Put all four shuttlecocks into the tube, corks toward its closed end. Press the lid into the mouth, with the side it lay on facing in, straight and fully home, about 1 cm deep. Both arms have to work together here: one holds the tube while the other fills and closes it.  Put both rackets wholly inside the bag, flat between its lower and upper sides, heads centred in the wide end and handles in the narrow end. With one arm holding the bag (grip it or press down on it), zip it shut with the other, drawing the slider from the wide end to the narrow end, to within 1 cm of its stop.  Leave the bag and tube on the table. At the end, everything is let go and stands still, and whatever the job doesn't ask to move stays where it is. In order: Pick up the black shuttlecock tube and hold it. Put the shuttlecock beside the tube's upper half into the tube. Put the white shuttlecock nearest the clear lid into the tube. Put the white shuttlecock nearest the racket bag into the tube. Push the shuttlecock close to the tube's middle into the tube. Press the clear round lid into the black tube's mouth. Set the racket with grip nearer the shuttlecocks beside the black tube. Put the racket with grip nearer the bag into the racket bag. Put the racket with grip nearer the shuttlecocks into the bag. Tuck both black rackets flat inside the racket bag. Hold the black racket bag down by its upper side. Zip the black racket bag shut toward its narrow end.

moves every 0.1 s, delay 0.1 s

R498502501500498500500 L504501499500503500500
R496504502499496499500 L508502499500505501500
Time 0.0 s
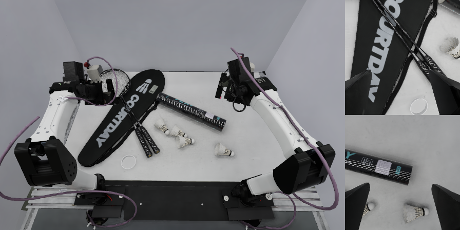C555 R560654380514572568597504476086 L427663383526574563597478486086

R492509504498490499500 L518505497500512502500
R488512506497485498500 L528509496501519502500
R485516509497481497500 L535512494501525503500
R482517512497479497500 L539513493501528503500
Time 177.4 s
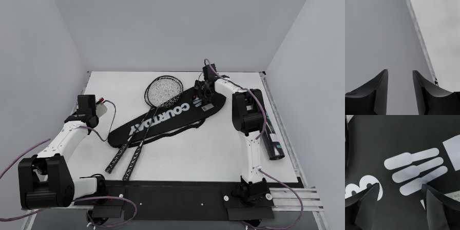C555 R532706417473585545594533494058 L385678362438563548551578464037

R540477481491530505500
R540477481492531504500
R539477482492531504500
R539477483493530503500
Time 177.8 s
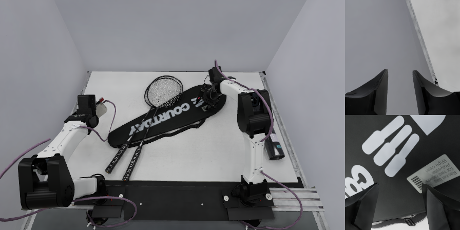C555 R538706408477590536586536465059 L385678362438563548551578464037

R537477486494528502500
R534476491497524501500
R531476495499521500500
R529475497501519500500
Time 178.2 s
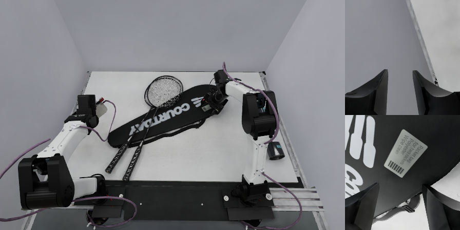C555 R543706402479593529578534447059 L385678362438563548551578464037

R527475500502517499500
R526473503504516499500
R524468508507514499500
R524467510508514499500
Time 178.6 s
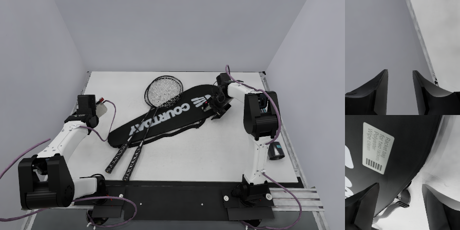C555 R545708396481596522571529436059 L385678362438563548551578464037

R524466510508514499500
R522466512509512499500
R520468513509510499500
R518468514510508498500
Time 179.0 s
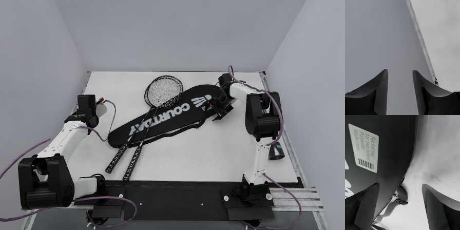C555 R547708395482596520566527430059 L385678362438563548551578464037

R518469515511507498500
R517469516511506498500
R517468516512506498500
R516470516511505498500
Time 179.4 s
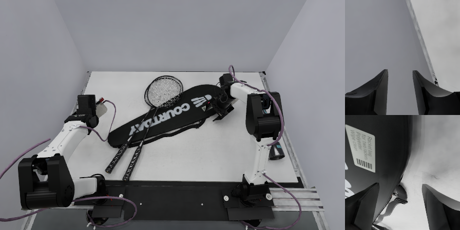C555 R548707395482596520565527429059 L385678362438563548551578464037

R511476513510504498500
R506486510507502498500
R501495506504501498500
R500501503
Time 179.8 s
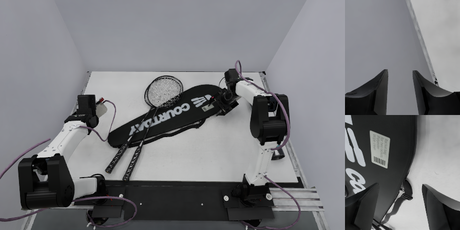C555 R552699398484594530562533429059 L385678362438563548551578464037

R499502501
R498502500
R498502499
R499502499
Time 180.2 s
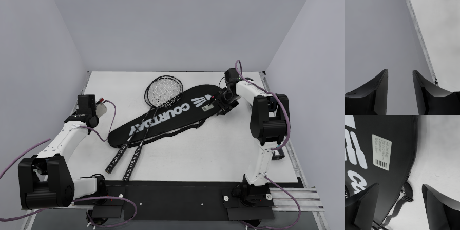C555 R552699399486594531562533429059 L385678362438563548551578464037

R499502499
R499502499
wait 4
R498504501
R497507502
R493515505499499501500
R489523506
R488528505498499501496
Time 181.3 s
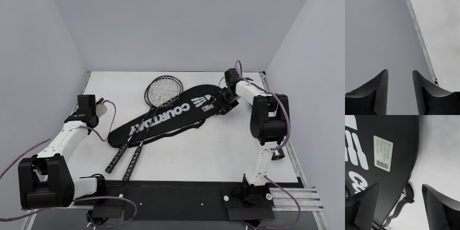C555 R552700400485594532562534429059 L385678362438563548551578464037

R488529504498498501500
R490525502
R493521502
R494517501
